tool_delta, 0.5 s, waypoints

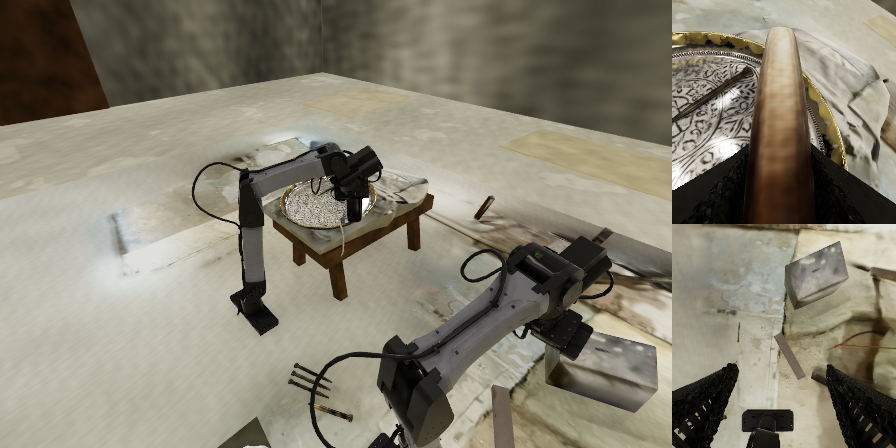R 384 525 410, 38 87 31, 66 -2 -75, 94. L 60 517 931, 19 66 73, 98 -18 -9, 49. Camera 847, 0 56 83, 100 0 0

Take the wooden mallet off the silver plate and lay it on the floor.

L552491462493504492457
